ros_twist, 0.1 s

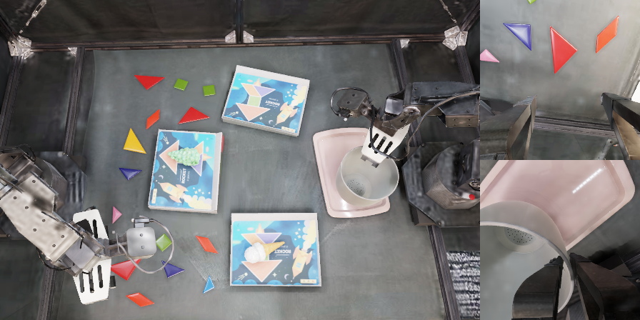R 56 -286 104, -1 -1 -100, 79 -62 0, 3. L -171 276 134, 0 2 -100, -98 -21 -1, 62. Camera -279 25 918, 37 -1 -93, -3 -100 0

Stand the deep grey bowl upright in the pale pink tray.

right_twist: {linear: {x: -0.004, y: 0.012, z: -0.021}, angular: {x: 0.00, y: 0.00, z: 0.00}}
right_gripper: {position: 0.000}
left_twist: {linear: {x: 0.000, y: 0.000, z: 0.000}, angular: {x: 0.00, y: 0.00, z: 0.00}}
left_gripper: {position: 0.062}
